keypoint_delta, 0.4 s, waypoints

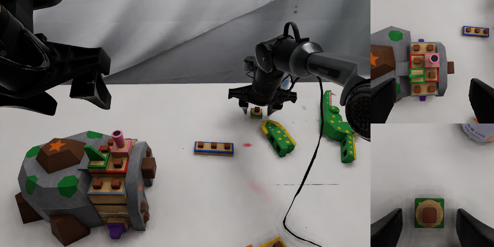R 179 444 526, 7 94 33, 98 -1 -18, 55. L -154 190 256, 16 90 42, 99 -14 -7, 75. Camera 471, -3 68 73, 100 5 0

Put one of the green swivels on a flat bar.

R501509504508500501491501504 L500500500
